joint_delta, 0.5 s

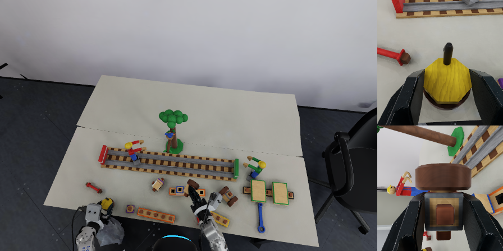R joints -10 -12 17 -40 93 13 -47, 290 -27 119, 85 47 -26, -9 -35 -93, 31. L joints 24 38 42 -24 -37 36 -27, 215 321 57, 87 -8 -50, -8 -100 1, 43. Camera 49 -21 1073, 49 3 -87, 9 -100 1

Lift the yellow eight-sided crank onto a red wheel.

R500497498500509503504469 L520485498535589222339457
